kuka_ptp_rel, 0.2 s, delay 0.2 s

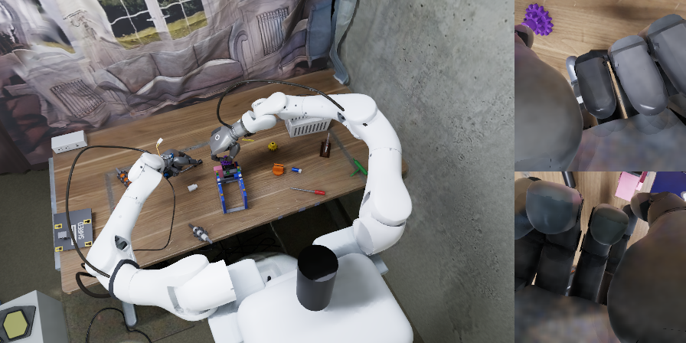R joints 43 -32 -118 -79 -13 29 11, 557 30 173, 7 -9 -99, -55 -83 4, 0, tips -40 -162 225, -40 -166 224, -8 -128 156, 13 -124 144, 20 -139 139. L joints 11 53 52 -98 -24 44 -23, 612 142 137, -22 -70 -68, 73 34 -59, 38, tips -56 149 226, -55 195 226, -16 144 139, 0 148 130, 17 150 127. Camera -195 170 1238, 52 -19 -83, -34 -94 0

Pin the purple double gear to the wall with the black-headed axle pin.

R: PTP_REL {A1 0.00, A2 0.01, A3 -0.02, A4 0.01, A5 0.02, A6 0.07, A7 -0.03}
L: PTP_REL {A1 1.52, A2 -0.04, A3 1.93, A4 -0.73, A5 5.33, A6 -3.63, A7 4.71}
L: GRIP(38.3)
